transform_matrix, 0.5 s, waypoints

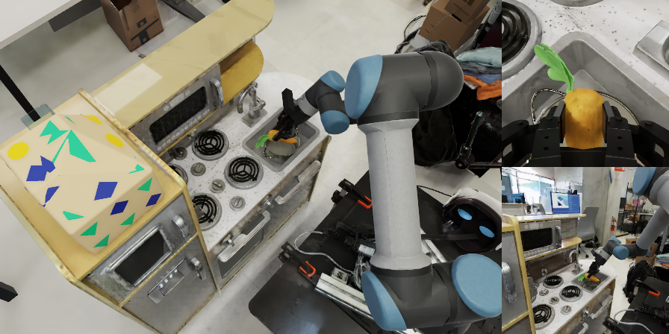R 683 -185 109, 34 48 -81, 73 -68 -9, 29. Camera 181 439 1226, 36 -36 -86, -71 -71 0
matrix: 0.592 0.732 0.338 0.683 0.563 -0.676 0.476 -0.185 0.577 -0.092 -0.812 0.109; gripper: 0.029

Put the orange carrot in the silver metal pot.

matrix: 0.590 0.732 0.341 0.684 0.563 -0.675 0.476 -0.184 0.579 -0.088 -0.811 0.075; gripper: 0.000
